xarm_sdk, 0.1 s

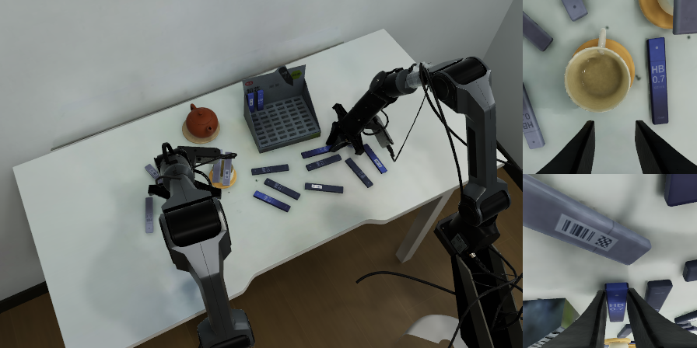R 375 -177 16, 9 51 -85, -98 18 1, 17. L 354 245 75, 15 -8 -99, -51 -86 0, 31. Camera -250 365 1123, 48 -25 -84, -46 -89 0
right.set_servo_cartesian([374.9, -177.4, 16.0, 179.5, 31.5, -100.7])
right.set_gripper_position(148)
left.set_servo_cartesian([354.3, 245.2, 74.5, -179.8, -9.7, -30.6])
left.set_gripper_position(264)

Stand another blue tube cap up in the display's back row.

right.set_servo_cartesian([377.6, -177.2, 50.6, 185.9, 30.6, -95.2])
right.set_gripper_position(24)
left.set_servo_cartesian([354.3, 245.2, 77.7, -179.8, -9.7, -30.7])
left.set_gripper_position(270)
